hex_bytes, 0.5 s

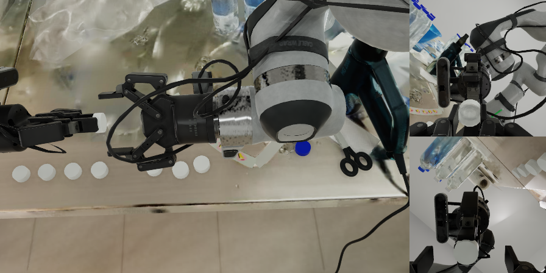R -210 533 313, -100 0 -1, 1 70 -71, 87. L -226 530 316, 100 0 2, 1 -71 -70, 29. Camera 700, -9 88 47, 99 10 0

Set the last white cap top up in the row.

8048017F88058047FCDBD7F58047FE7FE7EC7FBFFE
